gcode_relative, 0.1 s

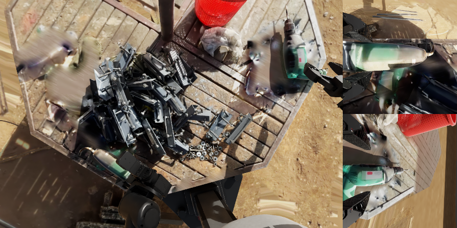R 419 -494 147, 79 -13 -60, -19 -98 -4, 91. L 171 347 35, 6 62 -78, 55 -68 -49, 62. Camera 343 116 752, 3 -4 -100, -24 -97 3

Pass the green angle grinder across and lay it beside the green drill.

T1 G91 G1 X0.0 Y0.0 Z0.0 A0.0 B0.0 C0.0 S92.4
T2 G91 G1 X-0.5 Y0.5 Z5.3 A2.3 B1.4 C-2.3 S21.0
